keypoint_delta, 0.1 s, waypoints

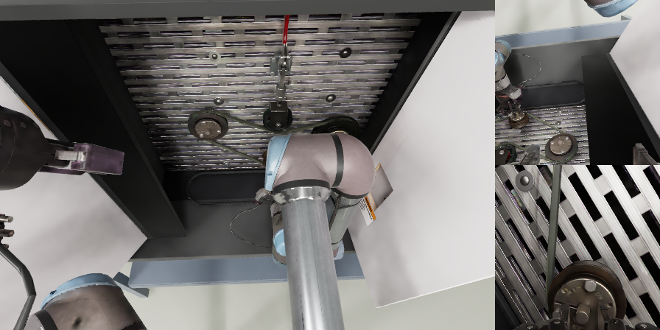R 103 798 538, -3 19 98, 51 -84 18, 30. L -222 297 209, 3 88 48, -100 -1 8, 88. Camera 939, 0 82 57, 100 0 0

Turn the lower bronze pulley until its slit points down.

R501501500497505500501497502
